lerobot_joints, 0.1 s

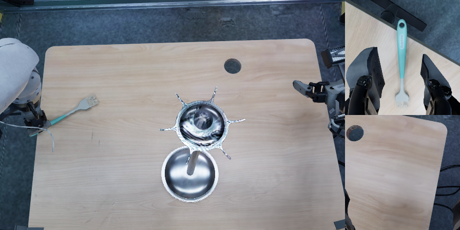R joints -77 -67 103 -96 -62 -22 63, 560 -348 149, 79 21 -58, 25 -97 -1, 126. L joints -5 -73 69 -53 161 38 42, 491 357 57, -11 17 -98, 84 54 0, 46. Camera 176 12 932, 35 -1 -94, -2 -100 0
{"right_j1.pos": -77.1, "right_j2.pos": -67.4, "right_j3.pos": 102.6, "right_j4.pos": -96.3, "right_j5.pos": -61.9, "right_j6.pos": -22.3, "right_j7.pos": 62.9, "right_grip.pos": 100, "left_j1.pos": -4.8, "left_j2.pos": -72.8, "left_j3.pos": 69.0, "left_j4.pos": -52.7, "left_j5.pos": 161.4, "left_j6.pos": 38.2, "left_j7.pos": 42.5, "left_grip.pos": 37}

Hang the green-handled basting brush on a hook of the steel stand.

{"right_j1.pos": -77.1, "right_j2.pos": -67.4, "right_j3.pos": 102.6, "right_j4.pos": -96.3, "right_j5.pos": -61.9, "right_j6.pos": -22.3, "right_j7.pos": 62.9, "right_grip.pos": 100, "left_j1.pos": -4.6, "left_j2.pos": -73.0, "left_j3.pos": 69.3, "left_j4.pos": -52.5, "left_j5.pos": 163.7, "left_j6.pos": 39.2, "left_j7.pos": 40.8, "left_grip.pos": 36}
